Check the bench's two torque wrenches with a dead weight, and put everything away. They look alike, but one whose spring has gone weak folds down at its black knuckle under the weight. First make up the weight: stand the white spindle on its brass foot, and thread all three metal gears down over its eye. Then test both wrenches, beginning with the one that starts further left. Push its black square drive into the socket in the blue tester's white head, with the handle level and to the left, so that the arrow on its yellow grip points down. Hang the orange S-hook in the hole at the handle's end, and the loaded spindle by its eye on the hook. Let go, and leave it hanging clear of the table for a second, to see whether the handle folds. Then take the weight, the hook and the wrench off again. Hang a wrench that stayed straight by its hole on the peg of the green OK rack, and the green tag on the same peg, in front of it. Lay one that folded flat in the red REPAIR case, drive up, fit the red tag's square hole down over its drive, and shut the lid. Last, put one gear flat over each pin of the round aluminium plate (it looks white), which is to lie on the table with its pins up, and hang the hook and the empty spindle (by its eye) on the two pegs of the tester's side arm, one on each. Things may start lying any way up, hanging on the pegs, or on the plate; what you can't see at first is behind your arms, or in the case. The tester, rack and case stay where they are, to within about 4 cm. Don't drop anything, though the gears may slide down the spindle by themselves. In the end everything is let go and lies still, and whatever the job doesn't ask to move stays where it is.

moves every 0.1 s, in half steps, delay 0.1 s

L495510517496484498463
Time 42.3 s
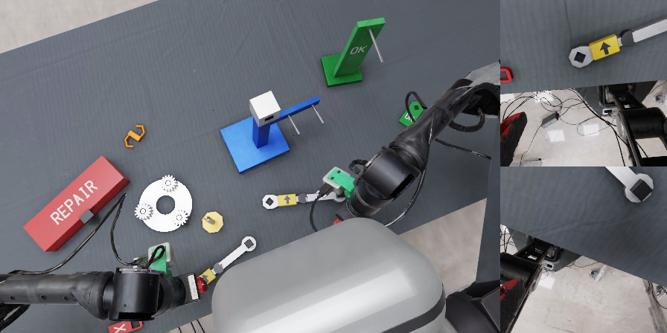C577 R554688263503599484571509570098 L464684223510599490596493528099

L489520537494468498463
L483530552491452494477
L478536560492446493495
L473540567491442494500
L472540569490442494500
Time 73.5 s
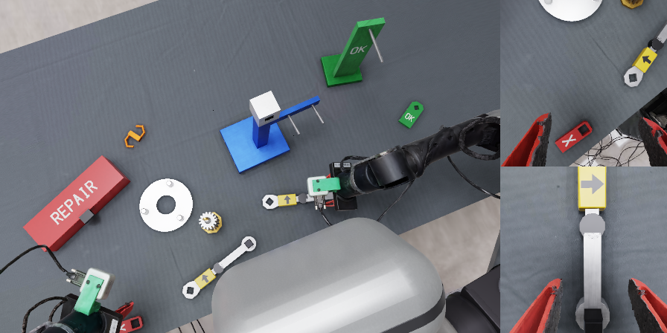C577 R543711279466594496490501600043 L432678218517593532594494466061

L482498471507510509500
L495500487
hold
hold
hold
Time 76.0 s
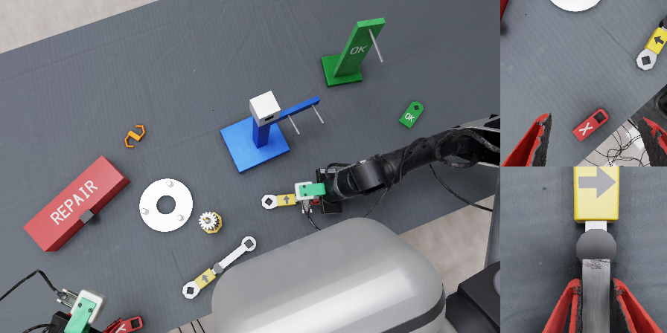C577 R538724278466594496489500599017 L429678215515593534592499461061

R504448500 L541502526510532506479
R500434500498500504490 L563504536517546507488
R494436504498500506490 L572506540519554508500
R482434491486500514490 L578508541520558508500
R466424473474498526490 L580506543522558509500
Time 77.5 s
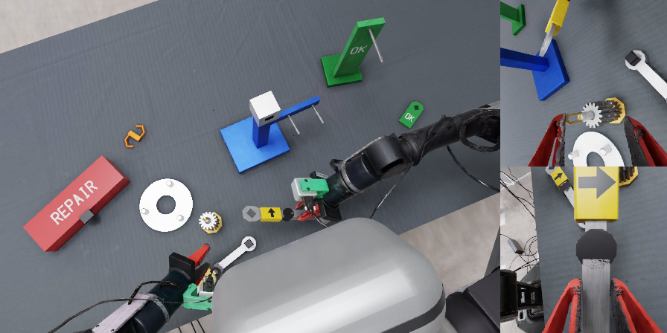C577 R525695264439570464485534593018 L480680244549568554493565425040

R500494500 L603506550545536507500
R501496498 L602508552545532507500
L588512543535524505500
L572512536527516502500
L541508521513508501500
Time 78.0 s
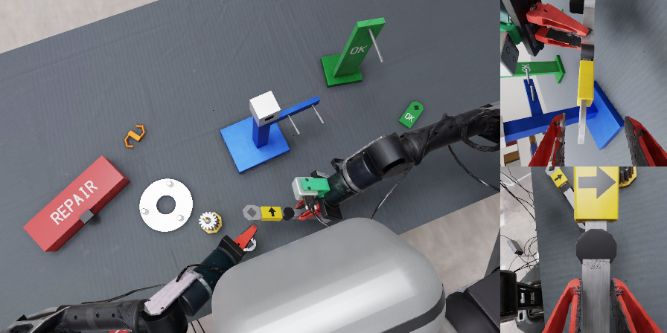C577 R525694264438570464485534593018 L503682256561550562469587461040

L516504509
L500500504
L498502504
L498502504
L498502504
L498502504
hold
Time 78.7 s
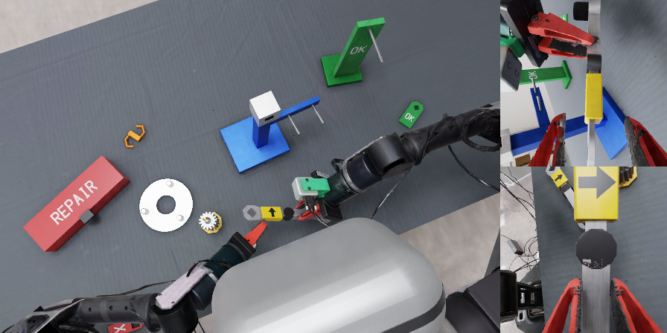C577 R525694264438570464485534593018 L505683257562549562469587462040

hold
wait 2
L510508513
L519516523502500501500
L529520529
L537524532
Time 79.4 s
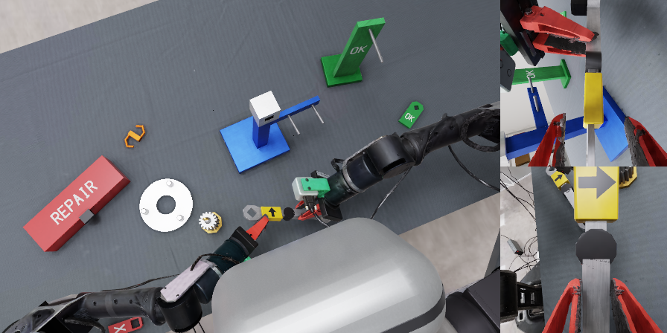C577 R525694264438570464485534593018 L506685260561549562468587462040

L534522529503502499500
L531516524
L517508511501500498460
L509502504501500498460
L503500499500500500475
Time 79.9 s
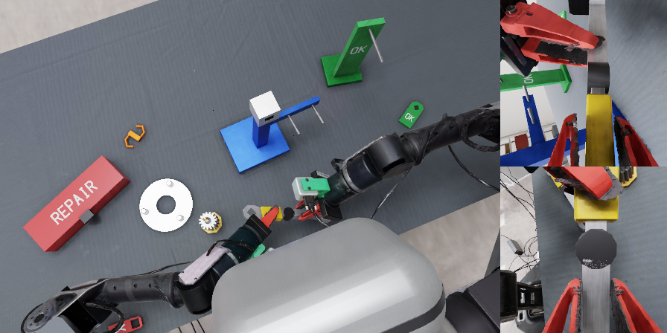C577 R525694264438570464485534593018 L512689266562548562468587463020

L501500498500500500485
L500500500500500500485
L501500498500500500485
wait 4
R498500499498500499525
R498500499498500499525
R499502502500500500520
R501502503 L502494501
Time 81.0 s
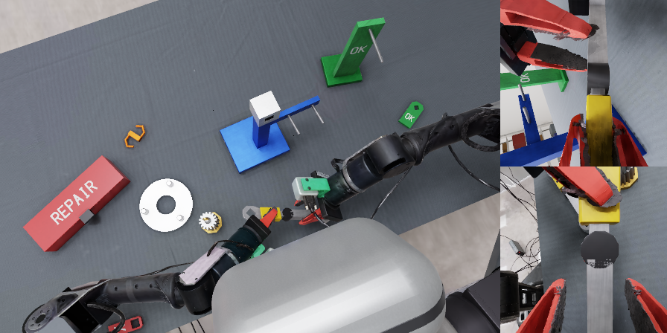C577 R525694264438570464485535592039 L512690266561550562468587462016

R501502503 L502494501
L502494501
L502496501
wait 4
R515484506 L511508500487496490490
R530466512 L522516500473492481490
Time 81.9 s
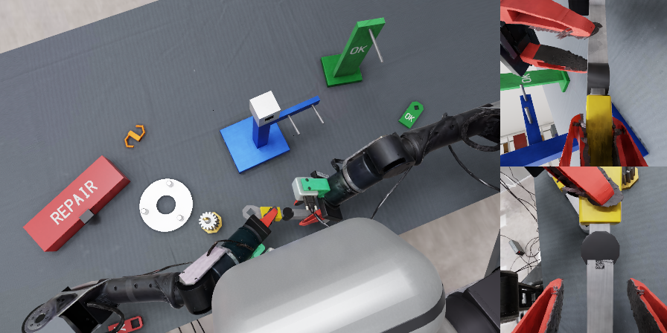C577 R525694264438569463484535592041 L512690266561549562469587461016

R539456527 L531528504462486476490
R539454531 L535534505456484476490
R539462531503506499500 L540536503453482477490
R539470527503506497500 L542534504452482476490
R557478525508512490500 L542536504452482476490
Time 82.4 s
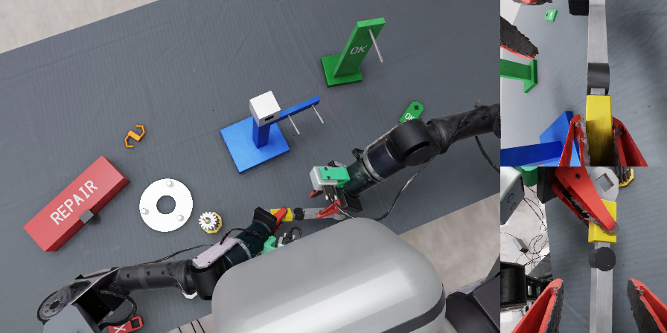C577 R534684269438570463485535592041 L521698266565557550498567425016

R572480525513518484500 L541534506452480476490
R593482525517526479500 L540536503451478478490
R606484526520530478500 L542534502450478480490
R614486527523534475500 L541538500452478480490
R616486528524538473500 L541538500452480480490
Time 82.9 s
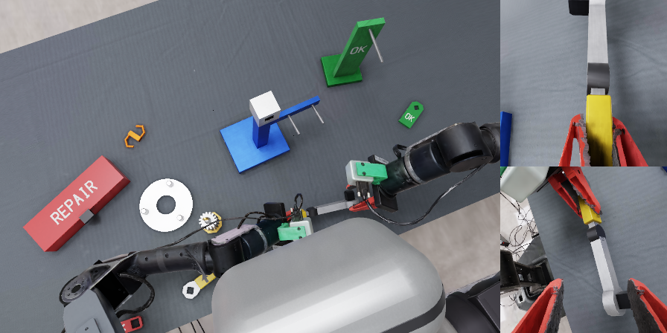C577 R556681273448584484508524597041 L530707266568563537526527407016

R611484524525538476500 L536542497457482484490
R608484522524538478500 L530542499466484488490
R590486517521534480500 L520544499480490492490
R574488515519528484500 L512544498491498496490
R539492510512516492500 L503546497
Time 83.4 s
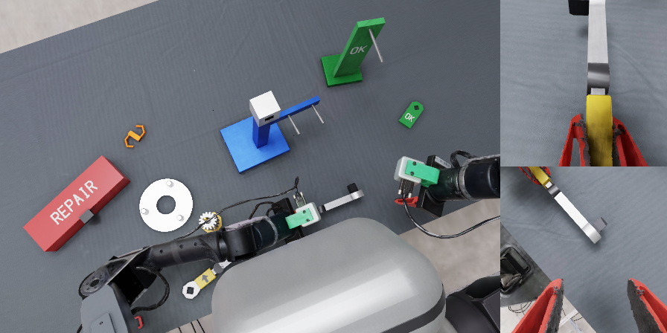C577 R579678276464593512536502593041 L535717266571564529537501407016

R516496504505508498500 L501546498
R503500503 L502530496
L501514498
hold
hold
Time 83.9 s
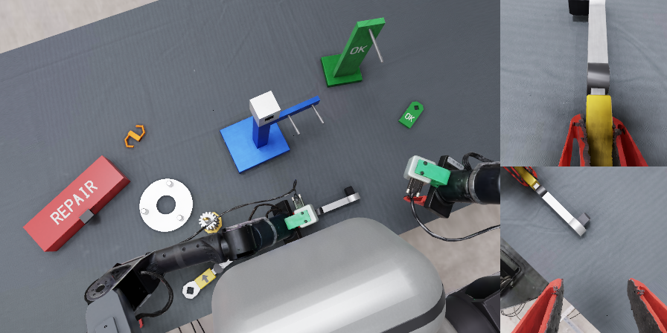C577 R581677277465592515540500592041 L535722266571564529537500407016

hold
L501502498500500500525
L501500498500500500525
L499504497499500502519
L496506498
L496504498
L498504499
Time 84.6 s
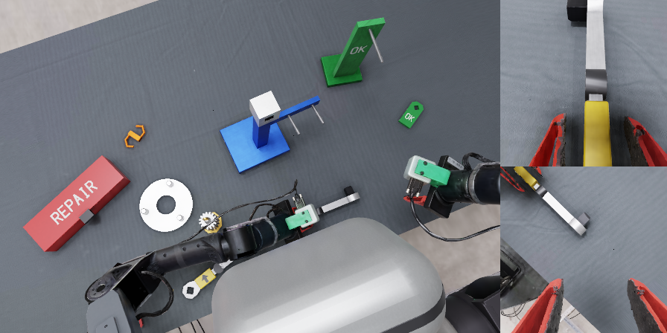C577 R581677277465592515540500592041 L536722266572564529537500407039

L498504499
hold
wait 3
L480484492
L459466483497498501500
L446460484
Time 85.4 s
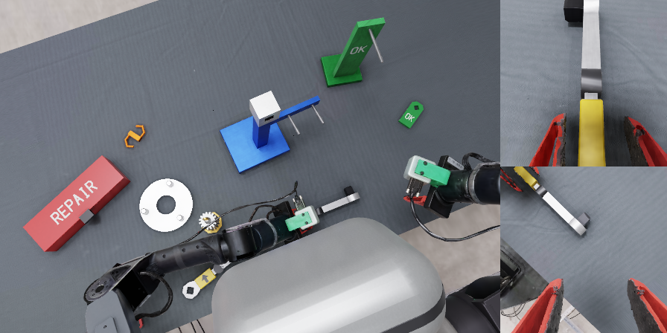C577 R581677277465592515540500592041 L534718264572564528537500407039

L445466486
L439474480503494497500
L431480474506490491500
L408490460506484490500
L391496454506480490500
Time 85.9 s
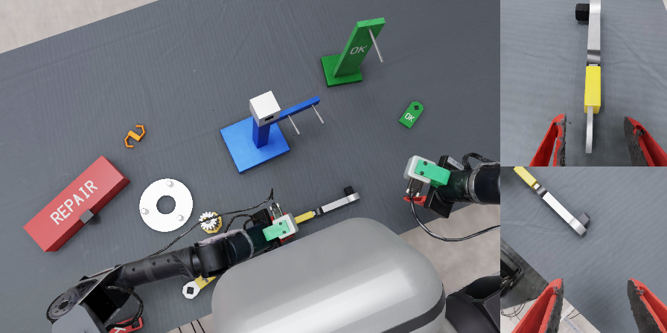C577 R581677277465592515540500592041 L521712260572560534541502409039

L380502445506480491500
L379506442507478494500
L384514435502478494500
L389522429499480493500
L393528428497484497500
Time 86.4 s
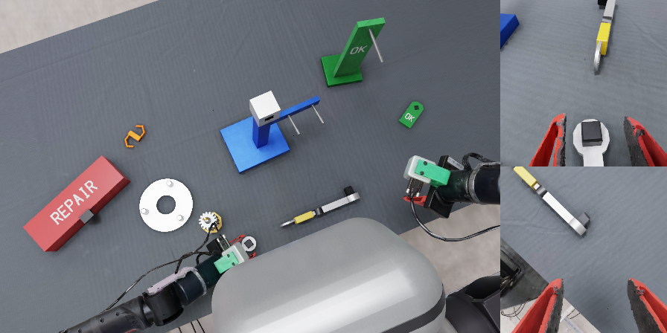C577 R581677277465592515540500592041 L494711245571549550557502418039

L397534430496486500500
L412532440495490502500
L431526448495494502500
L459514473
L482506491
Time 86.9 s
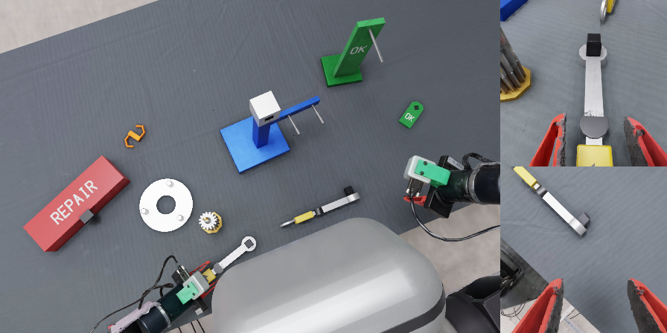C577 R581677277465592515540500592041 L477717232567551554562500422039

L496500498
hold
hold
L513506510
L527516519
L540522529503500499500
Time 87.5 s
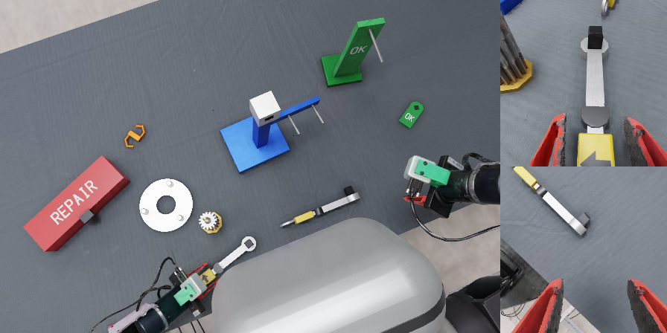C577 R581677277465592515540500592041 L478718233567551554563500422039

L545526531
L541524527
L534520523
L518510514501500498460
L507504505500500500460
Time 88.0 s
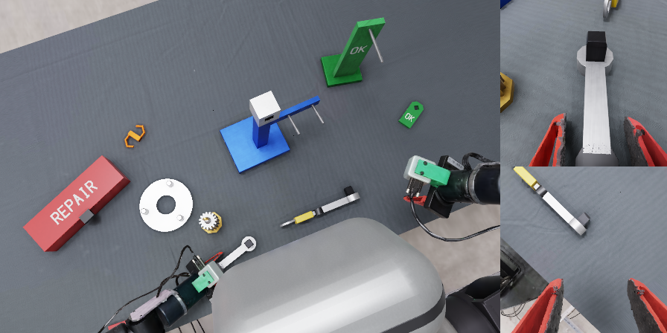C577 R581677277465592515540500592041 L487723239568549554562500422025

L502502501500500500476
L500502500500500500483
L498502499500500500483
L496504498499500502483
L498504499
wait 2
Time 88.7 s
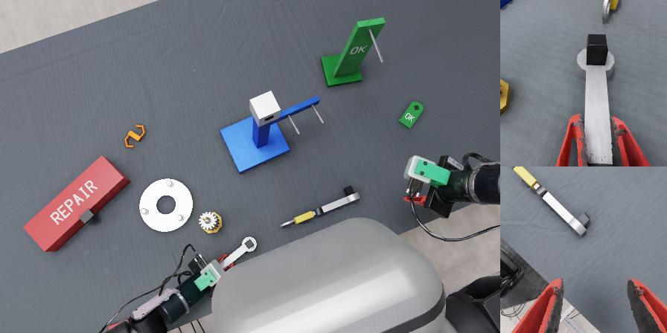C577 R581677277465592515540500592041 L487723239568549554562501422018

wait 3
L498474499
L496446500
L498432506500500496490
L507426514501502492490
L517426526491504485490
L525420540482504480490
